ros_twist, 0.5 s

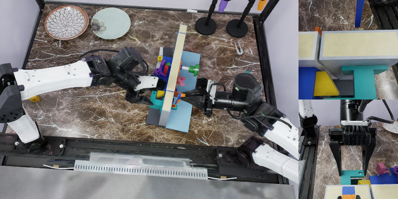R 146 -136 252, 16 95 -25, 99 -16 1, 11. L 174 -29 169, -11 -72 -69, -99 16 0, 51. Camera -156 -26 926, 39 1 -92, 6 -100 2

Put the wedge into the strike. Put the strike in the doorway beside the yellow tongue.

right_twist: {linear: {x: 0.000, y: 0.007, z: -0.027}, angular: {x: -0.04, y: 0.04, z: 0.02}}
right_gripper: {position: 0.000}
left_twist: {linear: {x: 0.000, y: 0.000, z: 0.000}, angular: {x: 0.00, y: 0.00, z: 0.00}}
left_gripper: {position: 0.040}
